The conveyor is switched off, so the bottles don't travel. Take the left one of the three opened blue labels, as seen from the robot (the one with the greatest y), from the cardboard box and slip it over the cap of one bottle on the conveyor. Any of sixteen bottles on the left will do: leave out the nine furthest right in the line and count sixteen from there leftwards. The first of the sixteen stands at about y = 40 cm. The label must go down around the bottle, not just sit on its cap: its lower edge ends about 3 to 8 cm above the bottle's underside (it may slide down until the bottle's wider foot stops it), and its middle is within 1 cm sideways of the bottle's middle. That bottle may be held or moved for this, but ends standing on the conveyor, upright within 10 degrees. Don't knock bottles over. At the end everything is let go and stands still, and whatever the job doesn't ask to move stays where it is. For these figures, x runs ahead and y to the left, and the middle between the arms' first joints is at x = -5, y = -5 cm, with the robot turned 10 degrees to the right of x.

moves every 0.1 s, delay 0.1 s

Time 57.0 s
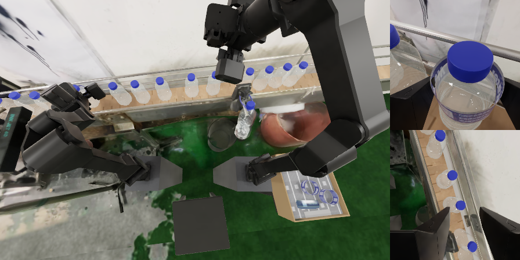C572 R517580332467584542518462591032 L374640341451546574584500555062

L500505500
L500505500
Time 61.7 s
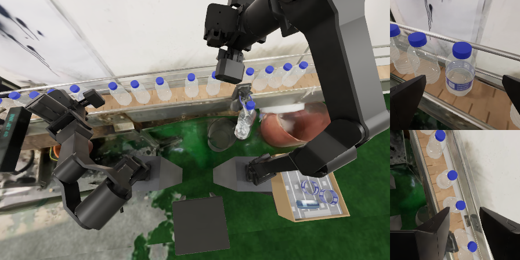C572 R517580332467584542518462591032 L384626324451546574583499555085

hold
hold
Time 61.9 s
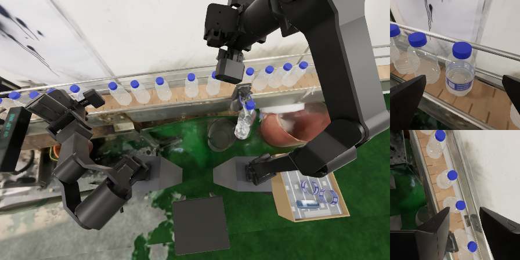C572 R517580332467584542518462591032 L384626324451546574583499555085

done
